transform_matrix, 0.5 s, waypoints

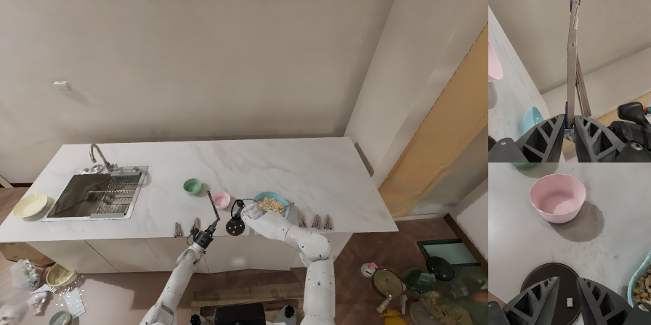R 633 -17 121, 54 26 -80, 44 -90 1, 16. L 593 95 132, 75 -62 23, -40 -15 90, 7. Camera -65 -10 1250, 69 -4 -72, -8 -100 -2
right matrix: 0.712 0.444 0.545 0.633 0.357 -0.896 0.264 -0.017 0.605 0.007 -0.796 0.121; gripper: 0.016
left matrix: 0.519 -0.404 0.753 0.593 0.774 -0.151 -0.615 0.095 0.363 0.902 0.234 0.132; gripper: 0.007

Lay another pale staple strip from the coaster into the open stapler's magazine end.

right matrix: 0.755 0.469 0.458 0.605 0.398 -0.883 0.250 -0.035 0.521 -0.006 -0.853 0.035; gripper: 0.015
left matrix: 0.513 -0.407 0.756 0.592 0.779 -0.147 -0.609 0.100 0.359 0.902 0.241 0.133; gripper: 0.000
